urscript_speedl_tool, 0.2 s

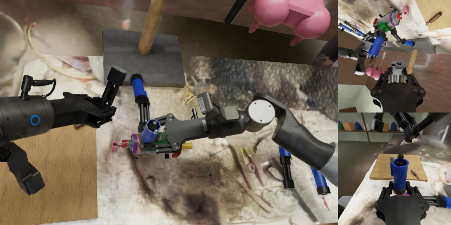R 117 571 236, -93 31 -17, -19 -3 98, 36. L 8 473 248, 63 59 51, -76 32 57, 31. Camera 707, 25 85 46, 96 -28 0

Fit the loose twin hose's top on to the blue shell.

speedl(in_tool([0.000, 0.000, 0.000, 0.00, 0.00, 0.00]), a=5) # right
rq_move(255) # right
speedl(in_tool([-0.058, -0.119, 0.022, 0.58, -0.69, 0.62]), a=5) # left
rq_move(255) # left
